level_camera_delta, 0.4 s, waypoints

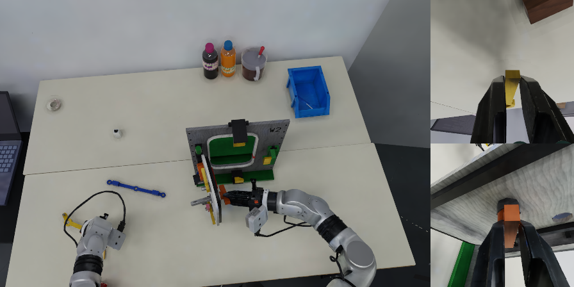R 15 831 248, -95 25 16, -14 -87 48, 11. L -400 978 192, -50 85 16, -33 -2 -94, 12. Camera 1017, -2 90 44, 100 2 0

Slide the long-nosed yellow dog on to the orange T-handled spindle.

R500500500500500500489 L631499454499553496488
